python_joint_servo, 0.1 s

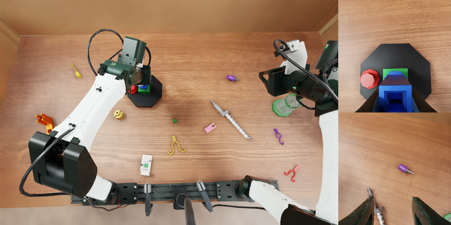R joints -14 76 80 -54 -22 -23, 347 -276 292, 67 21 -72, 28 -96 -3, 37. L joints -19 101 81 -41 -7 -14, 424 134 164, 50 -3 -87, -4 -100 1, 26. Camera 61 25 785, 32 0 -95, -2 -100 -1
right.servo_j([-0.240, 1.329, 1.389, -0.947, -0.385, -0.393])
right.gripper.move(0.037)
left.servo_j([-0.336, 1.761, 1.416, -0.717, -0.127, -0.237])
left.gripper.move(0.026)

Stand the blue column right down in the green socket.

right.servo_j([-0.249, 1.334, 1.359, -0.955, -0.339, -0.396])
left.servo_j([-0.338, 1.775, 1.399, -0.704, -0.132, -0.238])
left.gripper.move(0.014)
